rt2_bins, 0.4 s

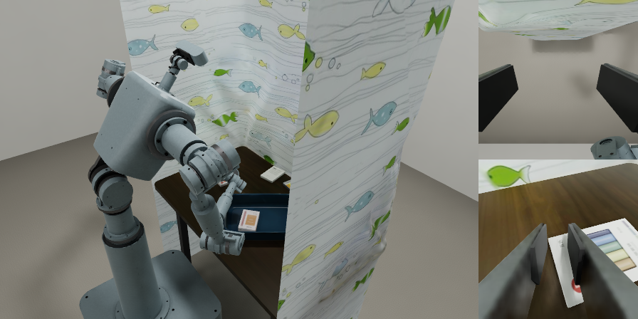R 368 176 33, 28 76 -58, 94 -34 0, 23. L 333 473 373, 0 -3 -100, -100 0 0, 88. Camera -397 -1065 1130, 49 67 -56, 81 -59 0

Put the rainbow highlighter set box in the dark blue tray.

0 127 127 134 129 127 128 191 128 128 128 128 128 128 1
